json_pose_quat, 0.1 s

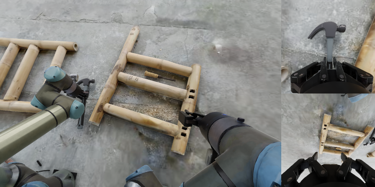R 372 -335 408, 47 2 -88, -1 100 2, 87. L 499 270 41, 0 0 -100, 14 -99 0, 29. Camera 250 -186 857, 36 10 -93, 12 -99 -6
{"right": {"position": [0.372, -0.335, 0.408], "rotation": [0.242, 0.000, 0.970, 0.012], "gripper": 0.087}, "left": {"position": [0.499, 0.270, 0.041], "rotation": [0.001, -0.998, -0.069, -0.002], "gripper": 0.029}}

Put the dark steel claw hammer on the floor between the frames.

{"left": {"position": [0.500, 0.270, 0.039], "rotation": [0.001, -0.998, -0.070, -0.003], "gripper": 0.000}}
